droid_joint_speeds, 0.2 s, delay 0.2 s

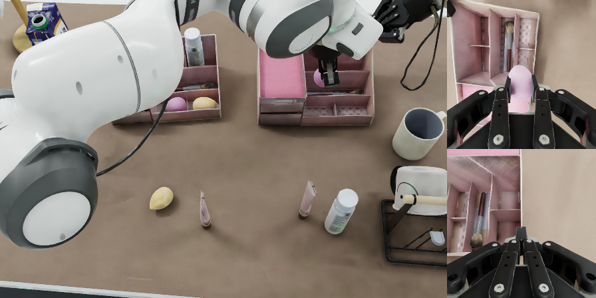R joints -17 46 28 -70 21 112 -97, 740 -228 118, -4 64 -77, 100 6 0, 3. L joints -32 36 -21 -71 14 119 33, 582 -130 170, 18 -17 -97, -98 -14 -15, 30. Camera -5 -3 863, 50 8 -86, 9 -99 -4

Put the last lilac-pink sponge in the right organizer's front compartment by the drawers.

[0.00, 0.00, 0.00, 0.00, 0.00, 0.00, 0.00, 1.00, 0.01, 0.04, 0.01, -0.12, 0.02, 0.16, -0.01, 1.00]
